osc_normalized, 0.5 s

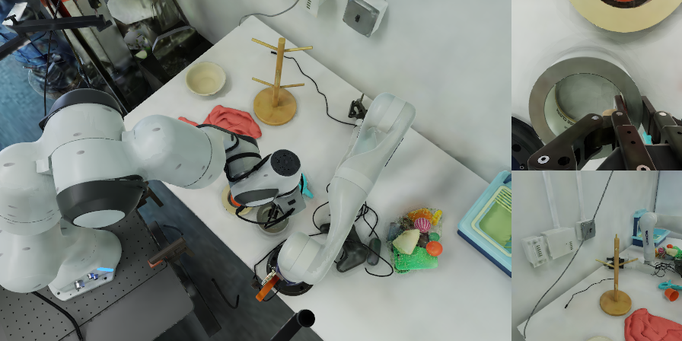R 528 -192 41, 0 1 -100, 80 60 0, 20. Camera 296 -400 1093, 22 30 -93, 81 -58 0

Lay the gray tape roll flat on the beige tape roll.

[-0.091, 0.050, 0.414, -0.243, -0.021, 0.356, 0.99]
